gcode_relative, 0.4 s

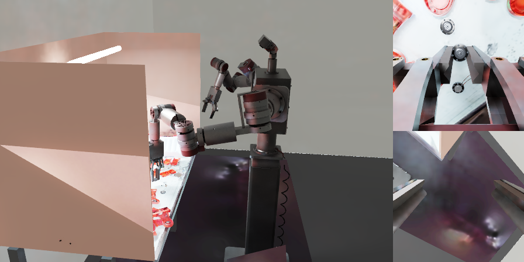R 323 -473 154, 31 0 -95, 61 -77 20, 82. L 502 260 48, 5 -6 -100, -71 -70 1, 19. Camera 79 1766 863, 13 -93 -34, -99 -14 0

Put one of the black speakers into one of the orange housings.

T2 G91 G1 X12.1 Y-72.1 Z4.9 A-1.6 B-1.4 C12.5 S6.1
